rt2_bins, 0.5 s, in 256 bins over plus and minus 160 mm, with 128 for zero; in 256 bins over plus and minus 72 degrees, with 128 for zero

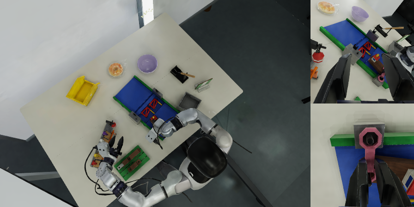R 262 40 49, 0 2 -100, 99 17 0, 11. L 332 240 226, 55 -78 -29, -66 -62 41, 40. Camera 117 177 1215, 24 -18 -95, -61 -79 0

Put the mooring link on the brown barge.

0 128 128 128 128 128 128 188 128 128 128 128 128 128 132
